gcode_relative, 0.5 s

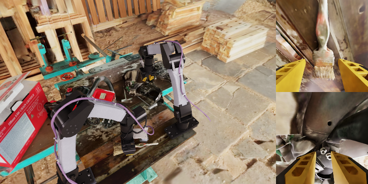R 419 -351 59, 9 -2 -100, -23 -97 0, 31. L 46 -2 24, 1 -5 -100, -93 38 -2, 74. Camera -432 224 837, 65 -38 -66, -51 -86 0

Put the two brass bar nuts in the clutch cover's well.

T1 G91 G1 X-1.4 Y-0.4 Z-7.7 A0.2 B0.8 C0.0 S30.1
T2 G91 G1 X-0.6 Y4.0 Z-10.0 A2.0 B0.3 C0.0 S72.8
